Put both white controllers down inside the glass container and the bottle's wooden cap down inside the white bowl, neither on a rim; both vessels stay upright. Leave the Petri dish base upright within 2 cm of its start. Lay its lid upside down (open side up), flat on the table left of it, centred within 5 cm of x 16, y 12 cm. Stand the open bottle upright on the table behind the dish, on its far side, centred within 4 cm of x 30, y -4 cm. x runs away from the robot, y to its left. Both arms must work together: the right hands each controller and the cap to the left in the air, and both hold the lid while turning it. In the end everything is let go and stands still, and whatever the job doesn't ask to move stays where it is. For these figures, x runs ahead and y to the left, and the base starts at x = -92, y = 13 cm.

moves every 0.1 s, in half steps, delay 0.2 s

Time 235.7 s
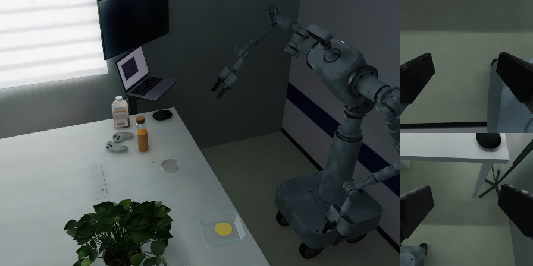C534 R523798804439577480463495593088e621700879 L676908594477597494466498594088e766786619 E500539

R438424343496492505500e366442419
R462444341493490502500e384458417
R483460355492492499500e405474423
R497474386494494498500e431486438
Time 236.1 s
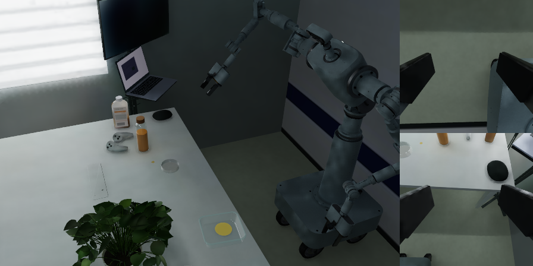C534 R508779773437574475460496591088e594686865 L676908594477597494466498594088e766786619 E500539

R502488430496494499500e461494462
R502496473e486498486
R501500496
hold
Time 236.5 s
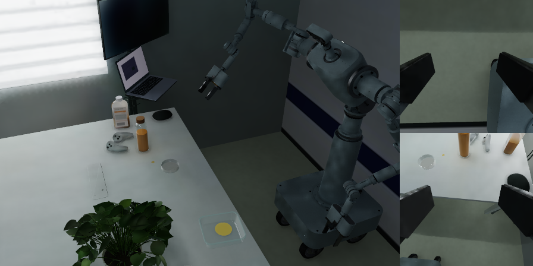C534 R507776755439573470456499590088e582683855 L677908593478597493465498594088e767786618 E500539

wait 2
L501500496e503498497
L509498486499504502500e511494483
L517494472501506503500e522488464
L529492457501508503500e531482447
L531486441500512506500e537474431
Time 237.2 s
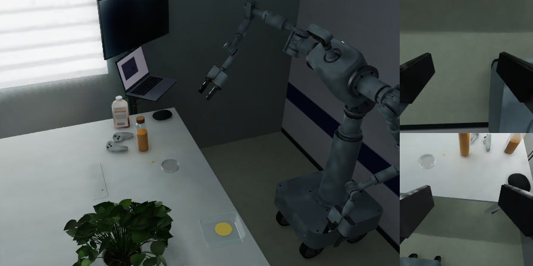C534 R507776756439573470456499590088e581683855 L679908591476597495467497594088e770784614 E500539

L534480432500516506500e541464415
L532472422500518506500e541456402
L525460417501518509500e537446392
L515450414500520513500e533436384
